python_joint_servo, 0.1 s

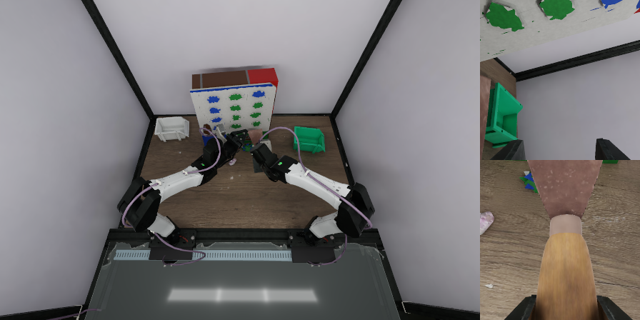R joints 46 81 62 -34 25 28, 306 -92 183, 67 9 -74, 15 -99 2, 28. L joints -42 87 53 31 -3 -75, 367 -11 291, 77 -63 -5, -14 -25 96, 36. Camera -168 0 958, 52 1 -85, 0 -100 -1
right.servo_j([0.801, 1.413, 1.084, -0.592, 0.429, 0.488])
right.gripper.move(0.028)
left.servo_j([-0.737, 1.526, 0.930, 0.544, -0.044, -1.305])
left.gripper.move(0.036)

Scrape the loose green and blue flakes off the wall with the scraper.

right.servo_j([0.775, 1.361, 1.076, -0.366, 0.532, 0.391])
right.gripper.move(0.000)
left.servo_j([-0.751, 1.626, 1.015, 0.614, -0.089, -1.259])
left.gripper.move(0.035)
